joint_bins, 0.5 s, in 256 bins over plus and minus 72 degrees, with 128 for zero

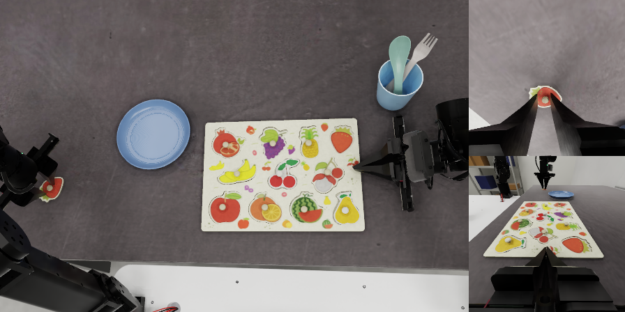R joints 7 112 42 -6 -68 -76, 266 -110 13, -3 93 -37, 100 3 0, 0. L joints 38 99 59 -49 -2 -19, 225 490 19, 0 4 -100, 85 -52 -2, 22. Camera -3 1 842, 33 14 -93, 4 -99 -13

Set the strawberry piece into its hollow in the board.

128 128 128 128 128 128 0 128 128 128 128 127 127 0
